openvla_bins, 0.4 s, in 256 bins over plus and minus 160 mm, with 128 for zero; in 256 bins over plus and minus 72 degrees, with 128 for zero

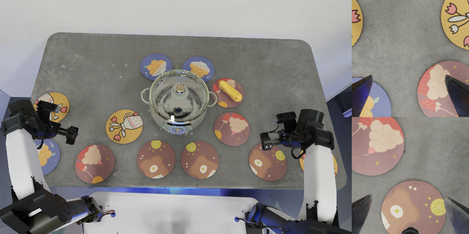R 363 79 845, -10 7 99, 98 -15 11, 87. L -407 52 835, 8 9 99, 96 25 -10, 88. Camera 944, 3 -39 -92

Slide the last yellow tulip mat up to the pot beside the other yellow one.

128 128 128 128 128 128 255 98 120 147 121 129 139 255
